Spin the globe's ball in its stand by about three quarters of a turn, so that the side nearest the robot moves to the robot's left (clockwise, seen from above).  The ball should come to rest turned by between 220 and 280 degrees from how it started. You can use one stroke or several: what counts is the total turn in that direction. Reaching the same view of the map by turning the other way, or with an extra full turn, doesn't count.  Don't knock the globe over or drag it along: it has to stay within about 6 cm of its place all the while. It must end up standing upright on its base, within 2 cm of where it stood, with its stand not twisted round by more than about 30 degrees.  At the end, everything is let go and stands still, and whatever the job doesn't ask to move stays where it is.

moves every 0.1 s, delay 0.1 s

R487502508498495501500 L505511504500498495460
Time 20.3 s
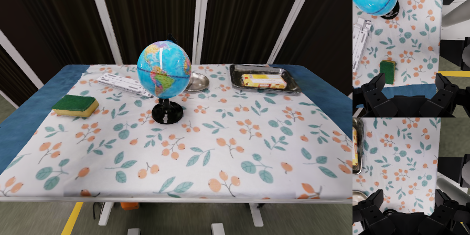C546 R564506306502600501500501400085e560424187 L440508310502600499498499400085e435423193

R475505515496490502500 L510523508500496490460
R462507522493486504500 L516534511500494486460
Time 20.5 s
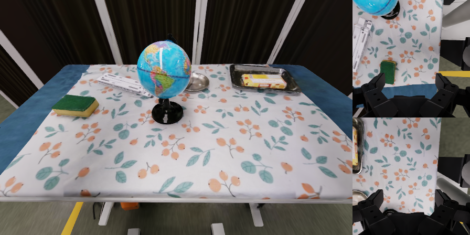C546 R564506307502600501502501400085e560424187 L440508311503600500499500400077e434423193

R465509521493488504500 L515534508499495488460
R462511525492487504500 L517538509498497487460
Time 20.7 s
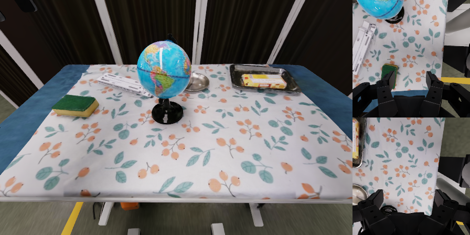C546 R559506309501600499508499400085e561423190 L441512313509600501502501400049e434422195

R461512527491486505500 L520539510498499485460
R457512529491484506500 L521541512499500483467
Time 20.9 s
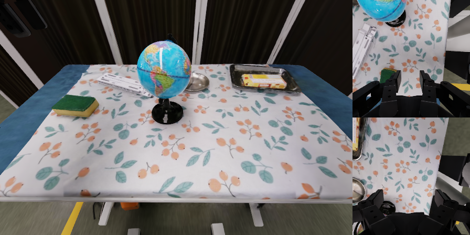C546 R555507311499600497514497401085e562421196 L443516314514599501504501400025e433421198

R453512530491482507500 L521544513499500483483
R452512530491481507500 L521546513499500483495
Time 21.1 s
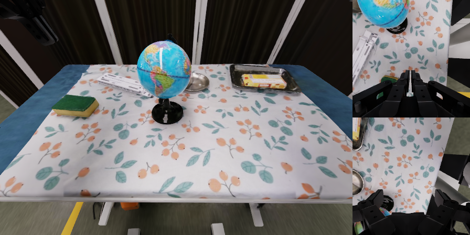C546 R551508314498600494520495402085e562419200 L445520315520598502504501400005e432420201

R454511529491482507500 L520544512499500484500
R455511528491482507500 L520544512499500484500
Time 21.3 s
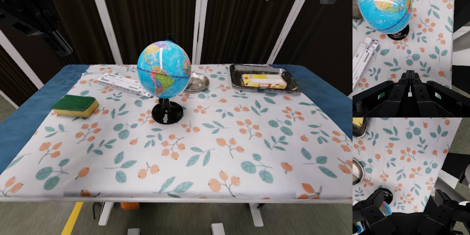C546 R543510319495599490531492405085e562417210 L449527318531595502504501400001e430418207

R454511527491481507500 L519543512499500484500
R458509524491482507500 L517540511499500486499
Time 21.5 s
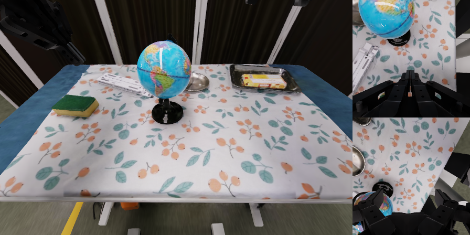C546 R537511323493599487540491409085e562416217 L451532320539592502504501400001e429417214

R457509524491481507500 L516541512499500487499
R456509525491480508500 L517541514499499486499
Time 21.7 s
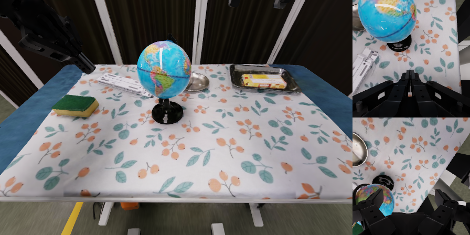C546 R531512326492598484548490413085e560416224 L454537321546589502504501400001e429416220

R462508522492483508500 L515536514499499488499
R460509523492482509500 L514537517499500489499
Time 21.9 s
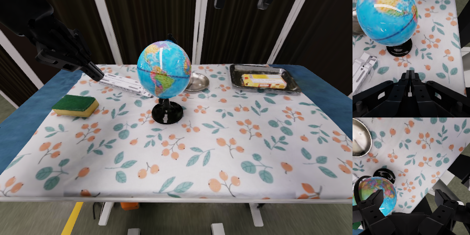C546 R527513329491598481555489417085e559416229 L456541322551586503504501400001e429416225

R458510524493480510500 L514539519500500488499
R465508519494483508500 L512532516500500490499
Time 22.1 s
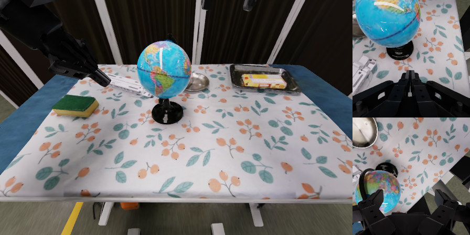C546 R521514333488597477564490424085e557417237 L459546323558581503505501400001e431416234

R464508519494482508500 L512534515499501490499
R465508518494481509500 L512532515499500490499
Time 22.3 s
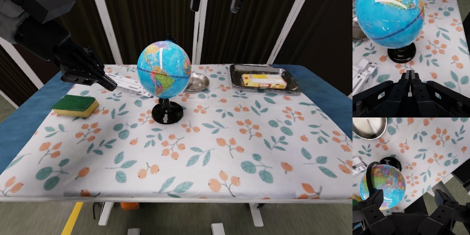C546 R516515336487596474571491431085e556418242 L460551325562578504505501400001e433417241

R469506515495483508500 L511528514499500490499
R472506515495484508500 L510527513499500491499
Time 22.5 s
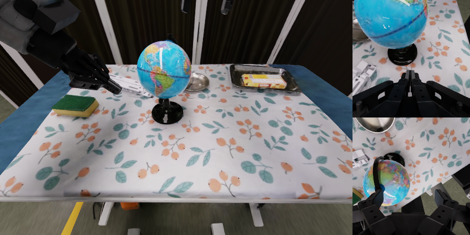C546 R512516338486595472578493438085e554419247 L462554326566575504505501400001e435418247

R475506513496485508500 L509525512499500492499
R477505511496486508500 L507522511499500493499
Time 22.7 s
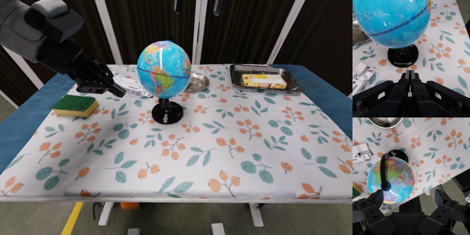C546 R509517341485594470583495444085e553420250 L464557327569572503504501400001e437420253

R479504509496488507500 L506519510500500494499
R483503506496491505500 L503515509500499495499
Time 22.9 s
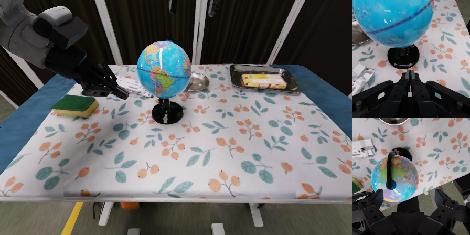C546 R507517342484594469586497448085e552421253 L465559328571571503504500400001e438421256

R484503505497491505500 L503513508500499495499
R485503504497490506500 L503512507500499495499
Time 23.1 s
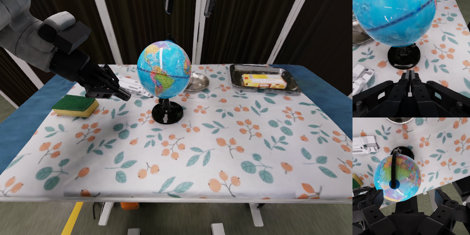C546 R505517343484593467589499453085e552422255 L465561329572569503504500400001e439422260

R485503504498489506500 L503512507500499495499
R485503504498489506500 L503513507500499495499
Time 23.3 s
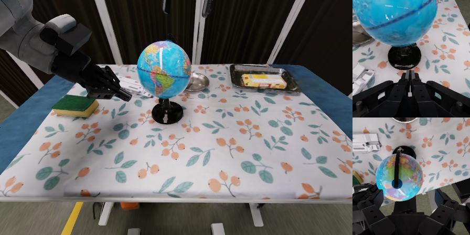C546 R504518344484593466591501458085e551423257 L466562330573568503504500400001e439423261

R486503504498490506500 L504513507500499495499
R488503503500477511500 L503511506500499496499
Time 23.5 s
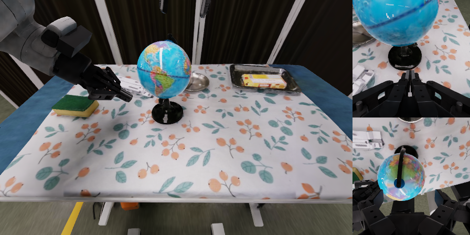C546 R502518345483593466593503463085e551424258 L466563330575567503504500400001e440424263

R491503502503463516500 L502510505500499497499
R493503501505454520500 L502508505
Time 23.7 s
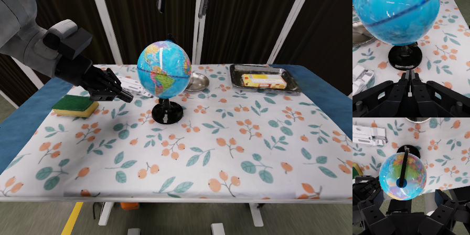C546 R501518345483592466596508474085e550424259 L466564330575566503504500400001e440424264

R494502500506450521500 L502506504
R496501500506449521500 L503505504
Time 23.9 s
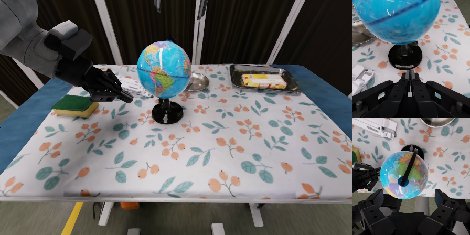C546 R501518345483592465598518499085e550424259 L466564330575566503503500400001e440425265

R496501499507448522500 L503505504
R496501500504464515500 L503505504
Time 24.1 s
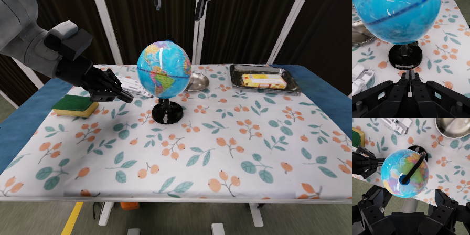C546 R501518345483592465595525520085e551424259 L466564330575566503503500400001e440425265

R497502500501480509500 L502505504
R496502500499491504500 L502505504
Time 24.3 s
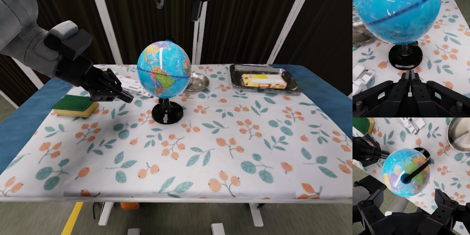C546 R501518345482592465584533544085e551424260 L466564331575566503504500400001e440425265

R496502499498495502500 L502506503
R497503500498497501500 L502506502
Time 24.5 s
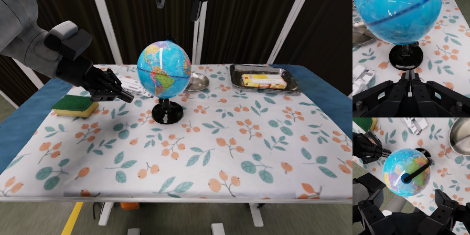C546 R501518345482592465581534547085e551424260 L466564331576565503504500400001e440425265

R497503500497498501500 L502505502
R498503500497498501500 L502505502
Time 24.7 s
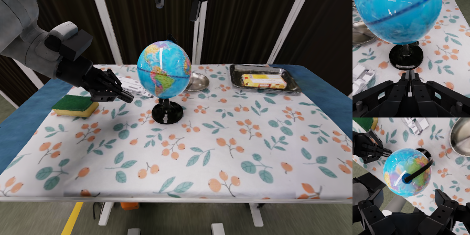C546 R500518345482592465581534548085e551424260 L466564331576565503504500400001e440425265

R498503500497498501500 L502504502
R498503500 L502504502
R498502500 L502504502
R498502500 L502504502
R498502501 L502504502
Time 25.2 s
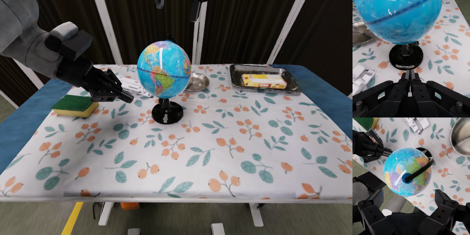C546 R500518345482592464581534548085e551425260 L466565331576565503504500400001e440425265

R498502501 L501504502
R498502501 L501503502
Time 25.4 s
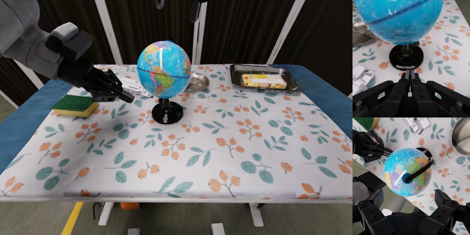C546 R500518345482591464580535548085e551425260 L467565331576565503504500400001e440425266

R498501501 L500502501
hold
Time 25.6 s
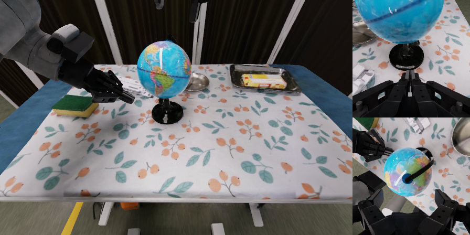C546 R500518345482591463580535549085e551425261 L467565331576564503504500400001e441426267

hold
hold
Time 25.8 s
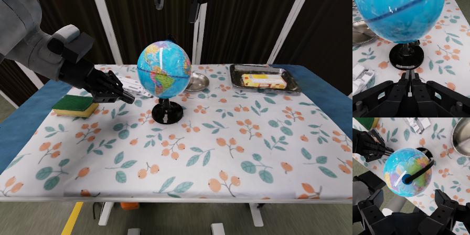C546 R500519346482591463580535549085e551425261 L467566331576564503504500400001e441426267

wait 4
R495512497500501500500 L511509505
R489522495500502500500 L523518510
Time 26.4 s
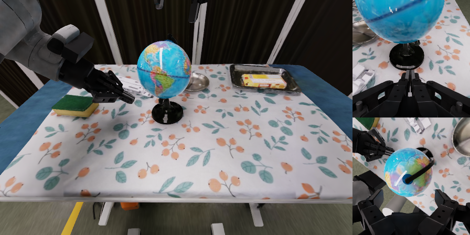C546 R500518345482591462580536549085e551426262 L467566331577564504505500400001e441426267

R486529494501503500500 L528524511
R486533491501503500500 L533529509
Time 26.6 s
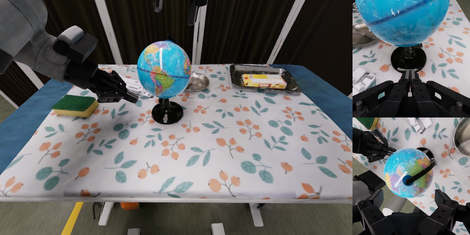C546 R498521345482591462579536549085e551426262 L470567333578563505505501400001e442427269

R489534489501503500500 L535531506499501503499
R492528488501503500500 L525526504499501503499
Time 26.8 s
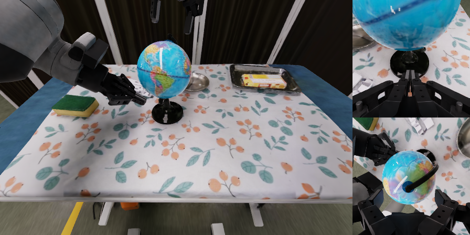C546 R497524345482591462579536549085e550427263 L474569334578562504505500400001e443429271

R494522489501503499500 L515520502499501503499
R495516491502503499500 L504514502500501503499
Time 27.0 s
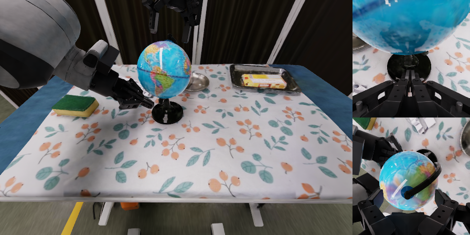C546 R496529343482590461579537548085e550427264 L480573334578562504505500400001e446431275

R495512493502503500500 L498511503501500503499
R495510493502503500500 L497509502501500503499
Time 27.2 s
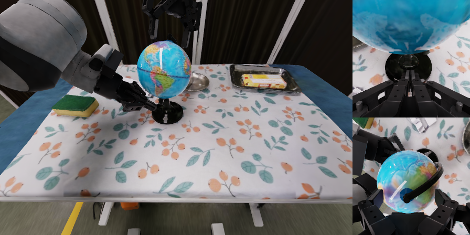C546 R495532342482590461580537548085e550427265 L482576334578562503504499400001e447433277

R496510494502503500500 L497508501501500503499
R496509494502503499500 L497509500500500503499
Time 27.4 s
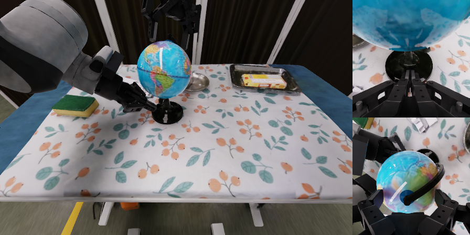C546 R495533341481590461580537548085e549427265 L481577334578562503504499400001e448434277

R497509494502502499500 L497509499500500503499
R497508495 L497510499500500503499
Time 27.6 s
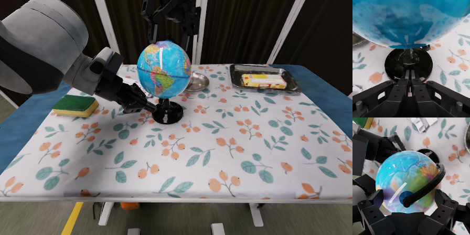C546 R495534341481590461580537548085e549427265 L481578334578562503504499400001e448434278

R497508494 L497510499500500503499
R498508494497524490500 L496512499500500503499
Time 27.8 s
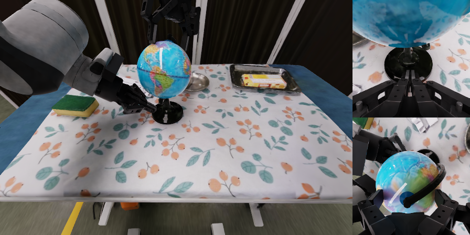C546 R494534341481590462580537548085e549427264 L481578334578562503504499400001e448434278

R498508494493545481500 L496514498500500503499
R498508494490559475500 L496514498500500503499
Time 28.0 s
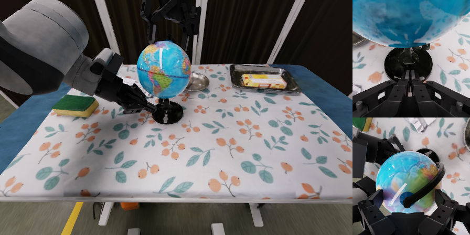C546 R494534341481590462586534538085e549427264 L481578334578562503504500400001e448434278

R499508495492547480500 L496514498500500503499
R499508495491550479500 L496514498500500503499
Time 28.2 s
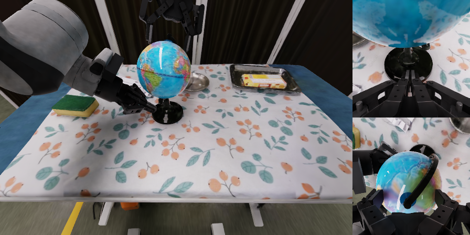C546 R494534341481590462596525510085e549427264 L481578334579562503504500400001e448434278

R499508495490557477500 L496514498500500504499
R499508494488564474500 L496514498500500504499
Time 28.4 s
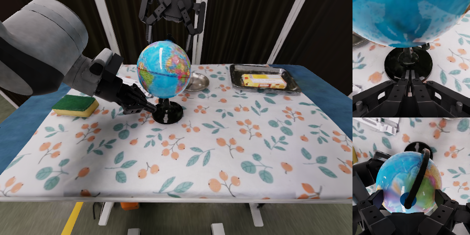C546 R494534341481590462598518493085e549427264 L481578334579562503504500400001e448434278

R498507494492549480500 L496514498499500504499
R498507493491550479500 L496514498499500504499
